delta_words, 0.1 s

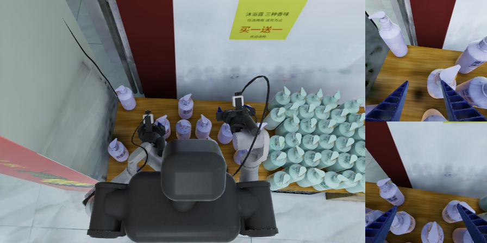R 223 1120 480, -13 60 79, 99 1 15, 103. L -146 1232 436, -10 63 77, 99 1 12, 58. Camera 1474, 0 94 34, 100 0 0

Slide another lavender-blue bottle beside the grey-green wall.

L right 12 down 1 near 13 cw 2 open 5
